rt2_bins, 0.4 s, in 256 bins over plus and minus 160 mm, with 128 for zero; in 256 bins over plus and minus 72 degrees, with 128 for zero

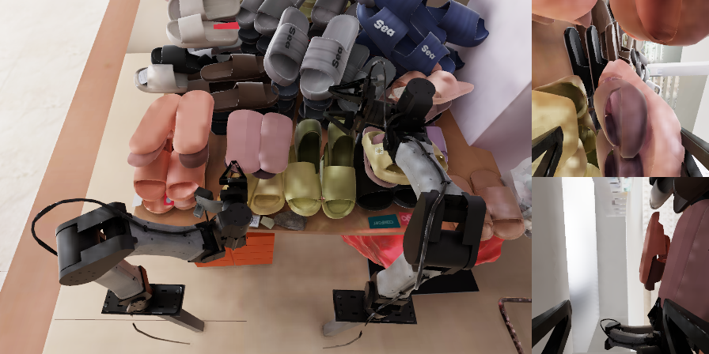R 404 -170 343, 27 96 1, -2 1 -100, 79. L 288 70 180, 99 9 -8, 8 -5 100, 96. Camera -134 -35 881, 52 3 -86, 3 -100 -1

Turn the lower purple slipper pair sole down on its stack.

0 128 128 128 128 128 128 48 128 128 129 128 128 128 6
